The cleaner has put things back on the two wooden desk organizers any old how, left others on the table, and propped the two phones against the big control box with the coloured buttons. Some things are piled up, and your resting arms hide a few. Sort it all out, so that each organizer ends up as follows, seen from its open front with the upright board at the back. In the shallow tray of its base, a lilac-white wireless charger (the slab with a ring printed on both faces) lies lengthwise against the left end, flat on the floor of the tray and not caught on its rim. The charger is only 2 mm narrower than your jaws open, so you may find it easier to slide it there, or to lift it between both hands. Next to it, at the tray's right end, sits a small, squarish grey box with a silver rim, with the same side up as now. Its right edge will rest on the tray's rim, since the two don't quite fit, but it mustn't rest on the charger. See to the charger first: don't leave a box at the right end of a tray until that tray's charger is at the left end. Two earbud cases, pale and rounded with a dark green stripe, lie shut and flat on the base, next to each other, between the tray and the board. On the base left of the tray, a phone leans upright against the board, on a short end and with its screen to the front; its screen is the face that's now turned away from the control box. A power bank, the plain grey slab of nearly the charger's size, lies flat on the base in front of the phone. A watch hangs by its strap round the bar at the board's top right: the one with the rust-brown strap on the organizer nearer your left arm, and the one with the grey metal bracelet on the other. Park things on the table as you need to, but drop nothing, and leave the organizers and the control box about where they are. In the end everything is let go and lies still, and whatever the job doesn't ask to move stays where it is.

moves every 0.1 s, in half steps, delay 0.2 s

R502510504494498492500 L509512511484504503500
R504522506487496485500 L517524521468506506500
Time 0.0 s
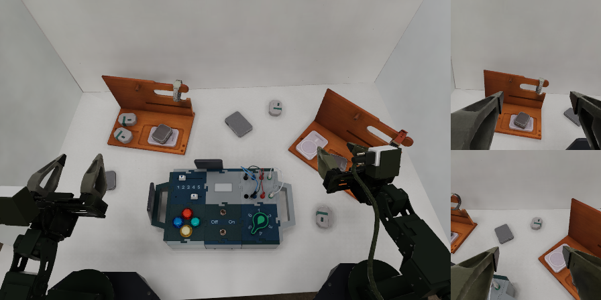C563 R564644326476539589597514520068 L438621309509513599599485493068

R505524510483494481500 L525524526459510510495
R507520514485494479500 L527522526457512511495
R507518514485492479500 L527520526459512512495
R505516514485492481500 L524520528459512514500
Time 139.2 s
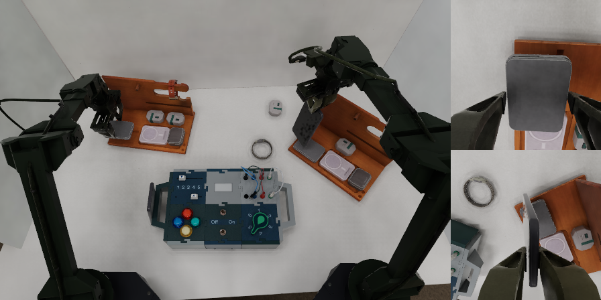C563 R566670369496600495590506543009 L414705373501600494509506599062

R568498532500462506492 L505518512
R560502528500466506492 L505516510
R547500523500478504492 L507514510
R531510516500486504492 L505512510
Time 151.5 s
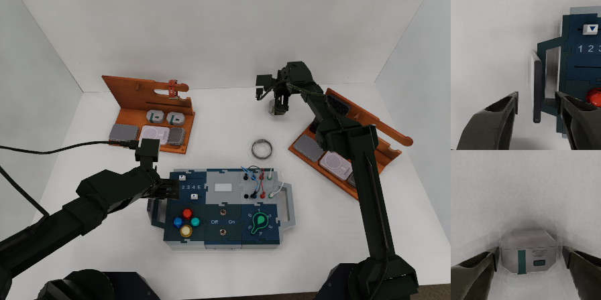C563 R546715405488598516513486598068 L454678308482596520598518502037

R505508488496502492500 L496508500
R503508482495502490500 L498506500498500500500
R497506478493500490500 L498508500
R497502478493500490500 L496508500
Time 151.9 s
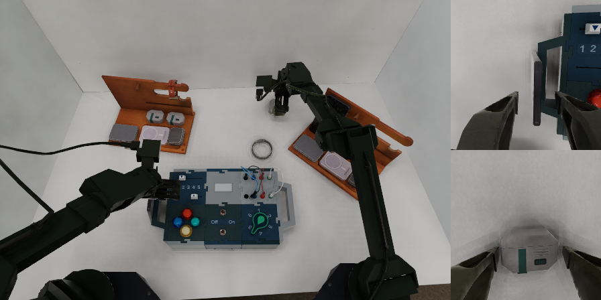C563 R547716405490598515514486598068 L454679308481596519598519502037

R497500480493500490500 L496508500498500502500
R499498482493502488500 L496506498
R499498480493502488500 L496506500
R495498482495502490500 L496506500
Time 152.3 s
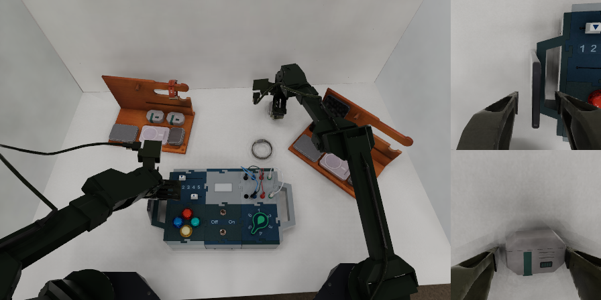C563 R547717402496599511513489599068 L454680308481596519598519502037

R497500484497500490500 L498504500
R499500482495500490500 L496506498498500502500
R499498482495500488500 L498506498
R499496480495502488500 L498506498
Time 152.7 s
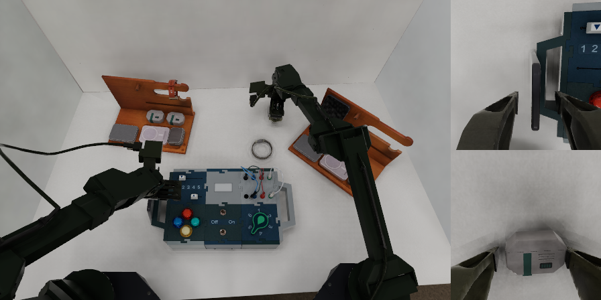C563 R546718399502600508514492599068 L454681308480596518598520502037

R497496482495502490500 L498504500
R497496482495500490500 L498506500
R499498482495500490500 L498506500498498500500
R497498482495500490500 L498506498
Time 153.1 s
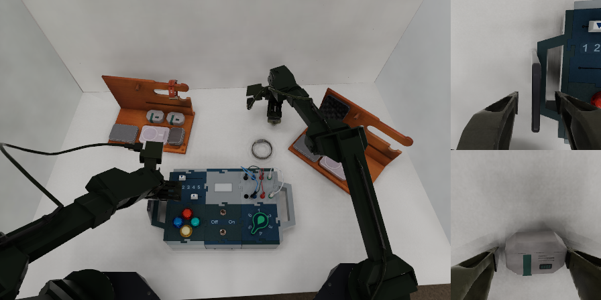C563 R546718396508600505514494599068 L454682308480596517598520502037

R497500482495502490500 L498504498
R499500488496502492500
R498500494
R502502496
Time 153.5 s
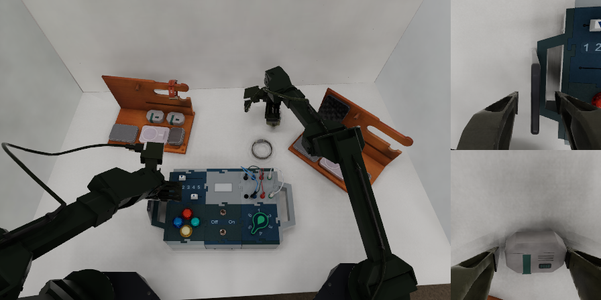C563 R546717393513599502514496599068 L454683308479596516598521502037

hold
hold
R500502498500500498480 L498500500500500500463
R500502498500500498480 L498500500500500500463
